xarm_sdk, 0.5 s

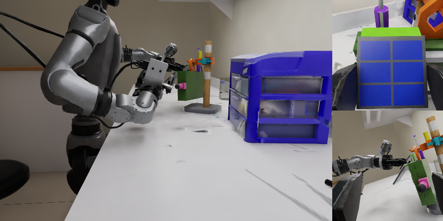R 172 -66 162, 35 83 44, 92 -23 -31, 65. L 313 247 158, 77 -58 -27, -58 -81 6, 60. Camera 85 -795 208, 14 97 -21, 99 -14 0
right.set_servo_cartesian([172.4, -66.4, 161.7, -35.0, -57.3, -73.2])
right.set_gripper_position(691)
left.set_servo_cartesian([313.1, 247.3, 158.1, 166.8, -73.6, -23.2])
left.set_gripper_position(635)

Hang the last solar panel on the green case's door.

right.set_servo_cartesian([172.5, -66.7, 161.7, -35.1, -57.2, -73.2])
right.set_gripper_position(701)
left.set_servo_cartesian([312.8, 245.8, 136.7, 167.6, -73.1, -23.3])
left.set_gripper_position(198)
